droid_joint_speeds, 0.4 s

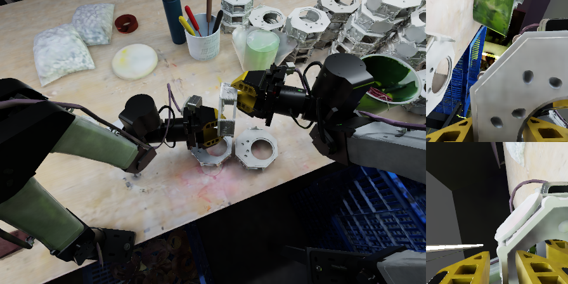R joints 26 96 45 44 -49 101, 330 -10 215, 26 96 -7, -28 0 -96, 21. L joints -27 110 31 74 53 -102, 286 17 129, 18 -98 -5, 28 0 96, 37. Camera 56 2 554, 40 7 -91, 9 -99 -3

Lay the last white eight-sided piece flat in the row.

[-0.28, -0.28, -0.24, -0.09, -0.27, -0.06, 0.76, 0.05, -0.01, -0.02, 0.00, 0.06, 0.00, 1.00]
